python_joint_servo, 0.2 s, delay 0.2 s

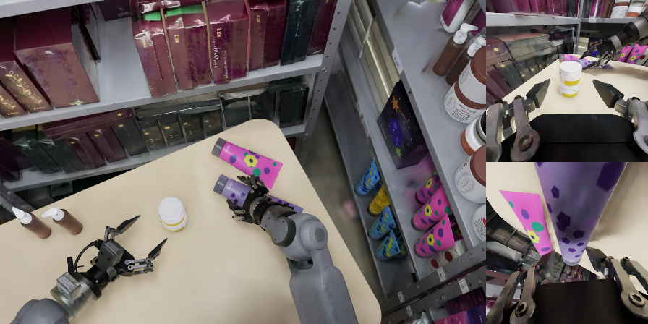R joints -59 85 23 110 127 30 61, 527 -66 33, 65 38 -66, -75 50 -44, 63. L joints 55 -18 16 -114 -50 -11 7, 436 135 99, 65 -71 -29, -74 -68 0, 84. Camera 109 -29 1181, 39 -5 -92, -14 -99 0
right.servo_j([-1.028, 1.482, 0.403, 1.922, 2.225, 0.522, 1.060])
right.gripper.move(0.063)
left.servo_j([0.955, -0.308, 0.278, -1.998, -0.877, -0.198, 0.117])
left.gripper.move(0.084)

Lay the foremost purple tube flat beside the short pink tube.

right.servo_j([-1.026, 1.409, 0.380, 1.991, 2.271, 0.601, 1.081])
right.gripper.move(0.064)
